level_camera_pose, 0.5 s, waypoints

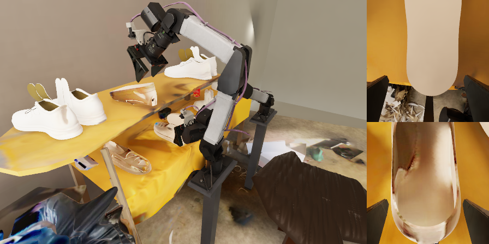R -10 576 895, -63 36 69, 74 -1 67, 86. L -146 210 769, -63 69 35, 50 1 87, 87. Camera 615, 0 47 88, 100 0 0
R497644474437536569574499567086 L464552442437569535550501587087

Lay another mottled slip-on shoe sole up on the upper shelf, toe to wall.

R495642478436527572574496567087
